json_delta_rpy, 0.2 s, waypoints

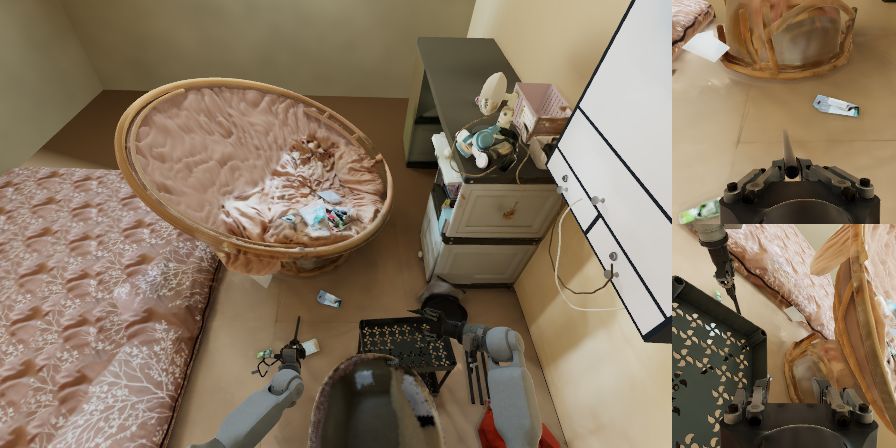R 549 -181 404, 46 77 -43, 67 2 74, 47. L 561 229 161, 79 8 -61, 8 -100 -2, 13. Camera -51 34 1489, 68 4 -73, 6 -100 0

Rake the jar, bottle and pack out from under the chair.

{"right": {"position": {"x": 0.1, "y": -0.2, "z": -0.1}, "rotation": {"roll": -0.1, "pitch": 0.0, "yaw": 0.0}, "grip": 0.50}, "left": {"position": {"x": 54.3, "y": -34.5, "z": 17.6}, "rotation": {"roll": -0.5, "pitch": 4.0, "yaw": -1.6}, "grip": 0.00}}
